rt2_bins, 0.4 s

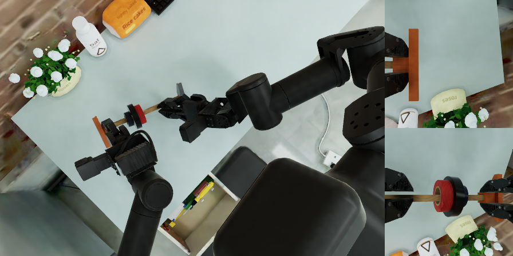R 420 -75 87, 70 40 -59, 71 -38 59, 12. L 484 86 114, 65 2 -76, 71 -37 60, 24. Camera 199 22 998, 11 -12 -99, -73 -69 0

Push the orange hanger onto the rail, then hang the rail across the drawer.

0 128 128 128 128 128 128 255 128 124 126 126 129 126 255
